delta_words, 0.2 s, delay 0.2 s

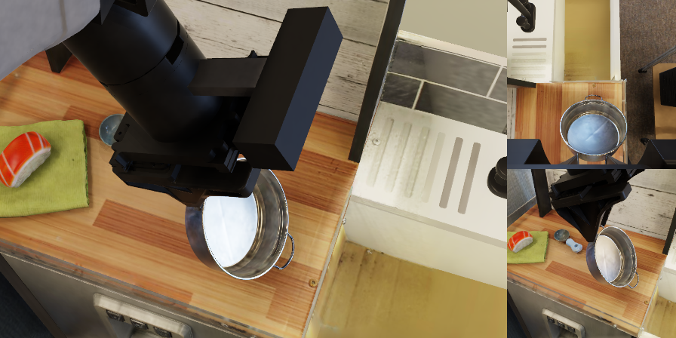R -43 456 260, 42 90 -9, -33 6 -94, 32. Camera 596, 0 86 50, 100 0 0

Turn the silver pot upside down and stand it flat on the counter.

R left 7 up 6 away 5 tipaway 7 cw 12 tipleft 16 close 11
